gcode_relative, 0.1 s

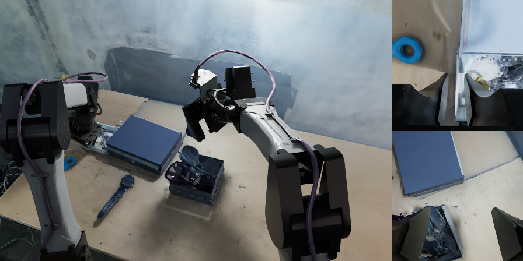R 445 103 165, 32 78 -54, 93 -37 0, 87. L 351 457 25, -1 46 -89, 100 2 -1, 22. Camera -85 -79 717, 65 24 -72, 34 -94 0

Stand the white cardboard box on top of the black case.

T2 G91 G1 X0.0 Y0.0 Z0.0 A0.0 B0.1 C0.0 S19.0
